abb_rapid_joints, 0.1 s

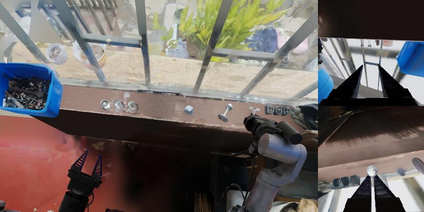R joints -40 -31 -16 -80 -32 84 85, 553 -355 14, 48 11 -87, -2 99 11, 9. L joints -7 55 -86 -110 -101 89 145, 273 197 39, 99 -13 10, 13 99 0, 49. Camera 240 -55 1071, 25 6 -97, 22 -97 0
T_ROB_R: MoveAbsJ [-39.7,-30.5,-15.9,-80.0,-32.2,83.6,85.0], vmax, fine, tool0;
T_ROB_R: g_MoveTo 8.7;
T_ROB_L: MoveAbsJ [-7.3,54.7,-86.5,-109.6,-100.8,88.7,144.9], vmax, fine, tool0;
T_ROB_L: g_MoveTo 48.6;

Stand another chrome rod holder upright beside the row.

T_ROB_R: MoveAbsJ [-40.2,-31.3,-16.0,-82.4,-32.7,85.6,85.3], vmax, fine, tool0;
T_ROB_R: g_MoveTo 0.0;
T_ROB_L: g_MoveTo 48.8;
